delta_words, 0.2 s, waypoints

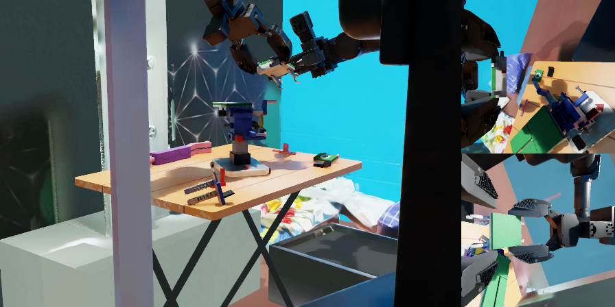R 127 77 1431, -52 10 -85, -78 35 52, 72. L 103 71 1404, 56 76 33, -78 35 52, 64. Camera 311, 0 20 98, 100 0 0

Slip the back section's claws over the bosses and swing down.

R right 18 down 2 away 25 tipaway 1 cw 1 L right 0 tipaway 0 close 41
